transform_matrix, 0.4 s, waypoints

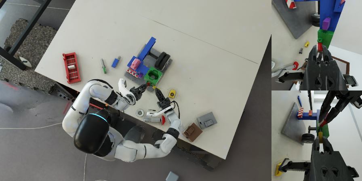R 348 -147 137, 61 79 2, -1 -2 100, 12. L 338 -87 146, 83 -38 -42, 42 -7 90, 16. Camera 27 -169 1398, 21 9 -97, 41 -91 0
right matrix: -0.789 -0.006 0.615 0.348 0.615 -0.024 0.788 -0.147 0.009 1.000 0.023 0.137; gripper: 0.012
left matrix: 0.367 0.425 0.827 0.338 0.924 -0.067 -0.376 -0.087 -0.104 0.903 -0.417 0.146; gripper: 0.016

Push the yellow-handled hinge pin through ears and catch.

right matrix: -0.778 -0.005 0.628 0.350 0.628 -0.032 0.778 -0.137 0.016 0.999 0.028 0.139; gripper: 0.000
left matrix: 0.367 0.435 0.822 0.338 0.924 -0.072 -0.375 -0.087 -0.104 0.898 -0.428 0.146; gripper: 0.000
